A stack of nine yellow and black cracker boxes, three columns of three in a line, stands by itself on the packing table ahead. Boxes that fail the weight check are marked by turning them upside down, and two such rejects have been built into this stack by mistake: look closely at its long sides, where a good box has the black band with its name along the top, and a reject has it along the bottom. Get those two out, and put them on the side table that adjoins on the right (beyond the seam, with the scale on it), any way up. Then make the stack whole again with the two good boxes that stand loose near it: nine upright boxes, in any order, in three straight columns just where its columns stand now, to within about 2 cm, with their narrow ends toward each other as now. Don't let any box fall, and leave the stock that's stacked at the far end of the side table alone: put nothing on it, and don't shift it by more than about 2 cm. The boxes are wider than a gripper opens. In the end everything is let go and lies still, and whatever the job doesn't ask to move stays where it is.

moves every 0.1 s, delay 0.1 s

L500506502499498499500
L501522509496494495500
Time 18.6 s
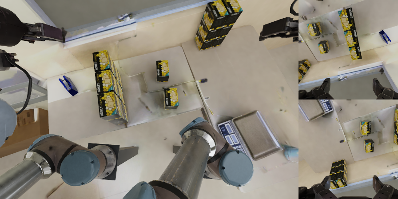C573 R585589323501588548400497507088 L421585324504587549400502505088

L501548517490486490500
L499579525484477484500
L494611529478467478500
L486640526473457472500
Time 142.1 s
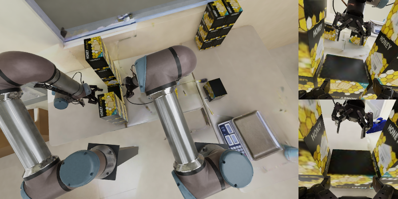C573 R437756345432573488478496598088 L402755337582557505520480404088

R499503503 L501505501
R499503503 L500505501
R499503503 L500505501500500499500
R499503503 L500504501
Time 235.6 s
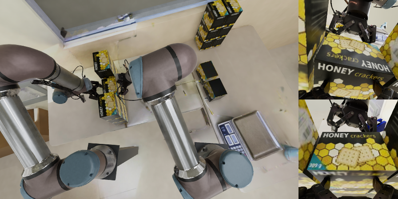C573 R431744346438577486479501598088 L409743340583556500519472406088

R495504496 L505503499
R494504497 L505503500
R494504497 L505503500
R494504497 L505504500
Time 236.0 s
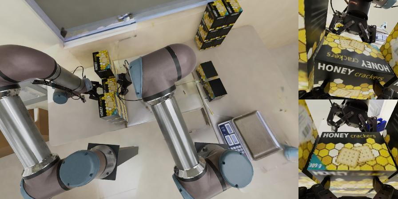C573 R431745346438577486479501598088 L409744340583556500519472406088

R495504496 L505504499
R495504496 L505504499
R494505496 L505503499
R494505497 L505503500
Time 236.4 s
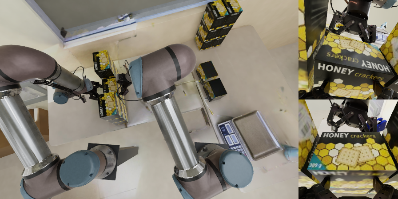C573 R431746346438577486479501598088 L409745340583556500519472406088

R495505496 L505504500
R495503496 L505503500
R494502497 L505502500
R494502497 L505501500
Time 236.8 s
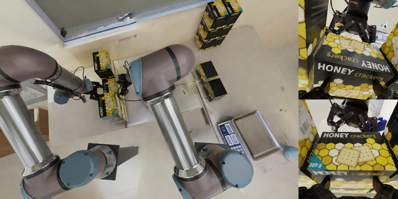C573 R431747346438577486479501598088 L409746340583556500519472406088

R494502497 L505500500
R495501496 L505500499
R495501496 L505500499
R495501496 L505500499
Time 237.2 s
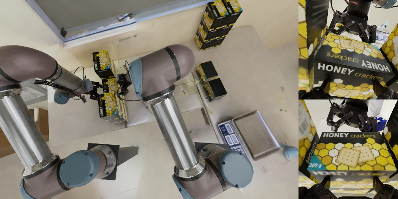C573 R430747346438577486479500598088 L409746340583556501519472406088

R495501496 L505500499
R494500496 L505500499
R494500496 L505500499
R495501496 L505500499
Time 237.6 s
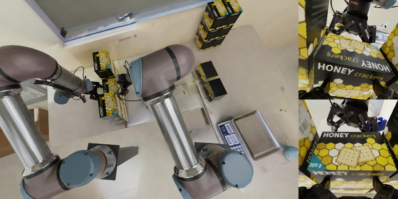C573 R430747346438577486479500598088 L409746340583556501519472406088

R495501496 L505500499
R495501496 L505500499
R501500497 L499500498
R506500499 L493500497
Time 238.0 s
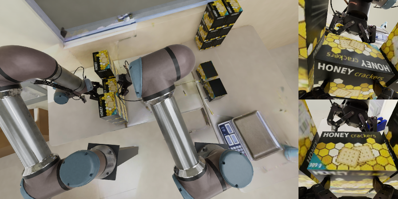C573 R431747346438577486479500598088 L409746340583556500519472406088

R512500500 L488500496
R514500501 L486500496
R517496503 L485496496501500501500
R518492503500501500500 L487492497502501502500
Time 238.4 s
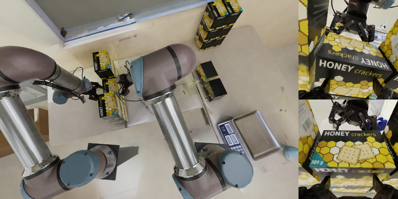C573 R432747346438577486478500598088 L407746339583556500519472406088

R518489502 L488488497502501503500
R518486502 L490486497503501504500
R518484502 L491484497503501504500
R518483502 L492483498503501505500
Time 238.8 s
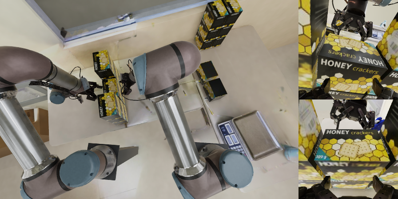C573 R436744347438577486479500598088 L404744339582557500519474405088

R518482502 L493483498503501505500
R518482502 L494483498503501505500
R517482502 L494482498503501505500
R516484502 L495484499503501505500
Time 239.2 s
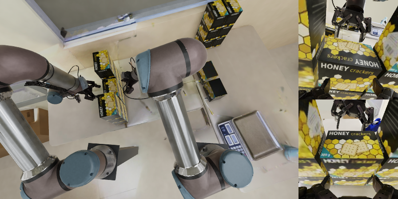C573 R441740347438577486479500598088 L402740339579561501519477404088

R515483502500501501500 L495484499503501505500
R516483502 L496483499503501505500
R516482502 L497483499503501505500
R516482502 L498482499503501506500
